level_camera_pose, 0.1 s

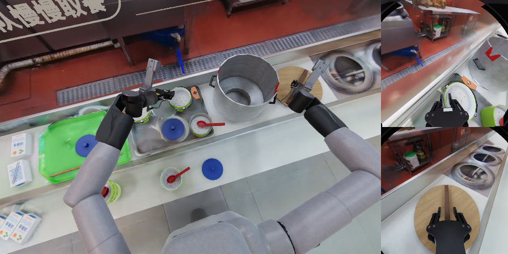R 554 777 507, 46 59 67, 82 0 -57, 40. L -98 758 451, 43 69 58, 88 -18 -44, 19. Camera 845, 0 94 34, 100 0 0
R639694377546559567582500443040 L476690363543569558588482456019

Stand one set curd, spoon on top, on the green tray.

R638694377546559567582500443040 L476690362543569558588482456022
